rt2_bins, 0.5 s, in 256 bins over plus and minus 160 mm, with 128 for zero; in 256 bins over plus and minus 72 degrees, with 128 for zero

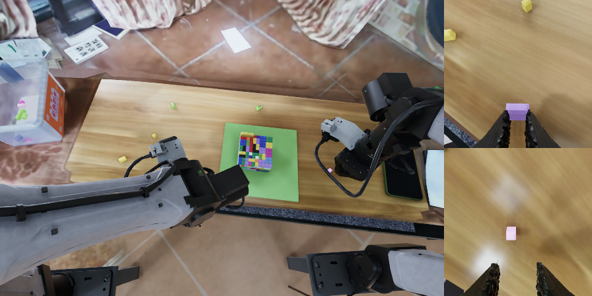R 218 -313 46, 0 1 -100, 61 -79 -1, 30. L 227 99 34, 57 37 -73, 38 -91 -17, 14. Camera 55 -2 550, 41 -5 -91, -6 -100 3

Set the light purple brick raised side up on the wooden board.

0 128 128 128 128 128 128 177 137 131 105 128 115 134 255
